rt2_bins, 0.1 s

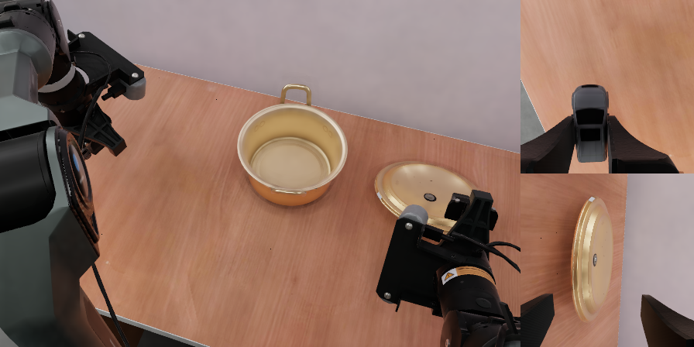R 329 -137 90, 85 4 -53, 53 3 85, 74. L 302 374 111, 12 10 -99, -34 -93 -13, 28. Camera -27 10 658, 53 17 -83, 31 -95 0

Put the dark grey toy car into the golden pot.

0 130 127 134 127 138 127 65 137 107 130 123 127 142 255
